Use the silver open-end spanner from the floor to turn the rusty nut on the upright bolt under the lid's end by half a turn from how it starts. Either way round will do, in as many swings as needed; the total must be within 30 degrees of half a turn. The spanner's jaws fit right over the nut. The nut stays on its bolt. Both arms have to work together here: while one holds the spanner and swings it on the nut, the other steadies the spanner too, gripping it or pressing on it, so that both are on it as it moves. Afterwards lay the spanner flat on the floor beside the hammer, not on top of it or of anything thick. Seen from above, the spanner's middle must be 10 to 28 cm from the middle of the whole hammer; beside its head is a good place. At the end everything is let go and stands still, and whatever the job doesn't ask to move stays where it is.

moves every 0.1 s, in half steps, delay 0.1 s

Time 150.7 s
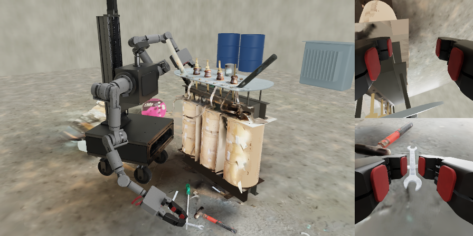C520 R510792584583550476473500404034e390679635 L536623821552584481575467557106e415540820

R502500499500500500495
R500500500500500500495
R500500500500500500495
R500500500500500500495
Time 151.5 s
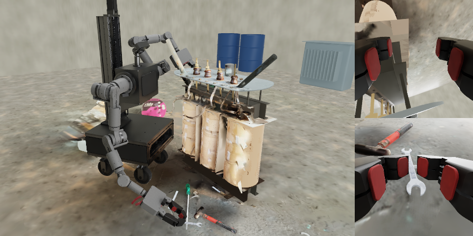C520 R510792584583550476472500404005e390679635 L536623821552584481575467557106e415540820

hold
hold
R500500500500500500509
hold
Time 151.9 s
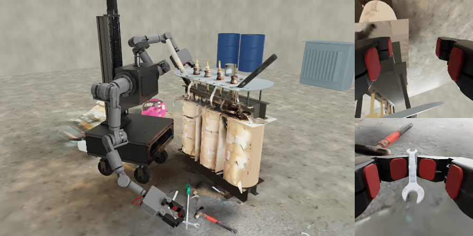C520 R510792584583550476472500404002e390679635 L536623821552584481575467557106e415540820

hold
R500498500
hold
hold
hold
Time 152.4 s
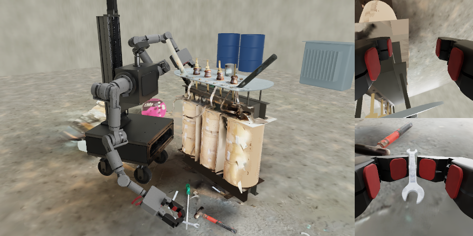C520 R510792583583550476472500404002e390679635 L536623821552584481575467557106e415540820

hold
R498494501500500500490
R496490501
R496494501
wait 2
